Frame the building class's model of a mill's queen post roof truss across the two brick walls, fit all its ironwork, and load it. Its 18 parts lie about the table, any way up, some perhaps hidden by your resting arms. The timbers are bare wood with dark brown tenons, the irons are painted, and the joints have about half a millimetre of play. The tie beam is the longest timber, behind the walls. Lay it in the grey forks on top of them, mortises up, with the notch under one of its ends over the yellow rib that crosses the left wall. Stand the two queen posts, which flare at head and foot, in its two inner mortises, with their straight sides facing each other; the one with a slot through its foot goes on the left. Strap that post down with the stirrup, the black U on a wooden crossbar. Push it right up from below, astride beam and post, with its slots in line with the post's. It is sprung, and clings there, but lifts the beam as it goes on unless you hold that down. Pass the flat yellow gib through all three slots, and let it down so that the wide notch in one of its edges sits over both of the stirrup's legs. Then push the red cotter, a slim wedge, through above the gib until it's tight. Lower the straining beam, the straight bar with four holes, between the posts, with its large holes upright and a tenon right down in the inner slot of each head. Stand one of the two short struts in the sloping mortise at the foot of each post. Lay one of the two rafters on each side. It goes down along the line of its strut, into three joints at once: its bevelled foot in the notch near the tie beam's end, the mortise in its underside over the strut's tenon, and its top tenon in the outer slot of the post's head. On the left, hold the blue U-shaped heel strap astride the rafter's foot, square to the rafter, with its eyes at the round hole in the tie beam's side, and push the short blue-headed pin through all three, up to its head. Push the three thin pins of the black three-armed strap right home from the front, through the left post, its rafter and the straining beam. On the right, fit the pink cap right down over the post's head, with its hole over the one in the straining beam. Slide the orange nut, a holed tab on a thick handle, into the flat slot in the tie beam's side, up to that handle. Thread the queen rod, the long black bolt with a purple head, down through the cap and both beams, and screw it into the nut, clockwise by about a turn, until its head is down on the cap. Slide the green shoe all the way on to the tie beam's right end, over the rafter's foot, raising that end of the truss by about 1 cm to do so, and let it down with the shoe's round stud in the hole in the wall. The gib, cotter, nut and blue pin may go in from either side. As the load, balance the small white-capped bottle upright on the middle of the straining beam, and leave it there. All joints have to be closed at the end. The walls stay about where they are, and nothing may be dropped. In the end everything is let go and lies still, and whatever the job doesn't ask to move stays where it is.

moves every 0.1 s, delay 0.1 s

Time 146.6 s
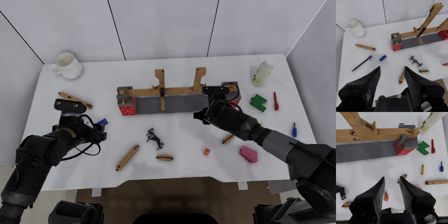C563 R540674333516591538599487490036 L440650317511579560598500483059

R543507489488504499500 L501495500
R543508492488503500500 L501497500
R542510495488503502500
R541510497488503502500
R540511502489503504500
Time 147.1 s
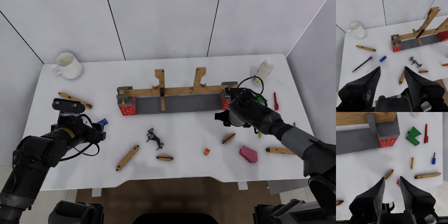C563 R558678329518596521598485486036 L440649317511578561598500482059

R540512507490502505500
R539513509490502506500
R537515511492502507500
R536515513494502508500
R534515513496502508500
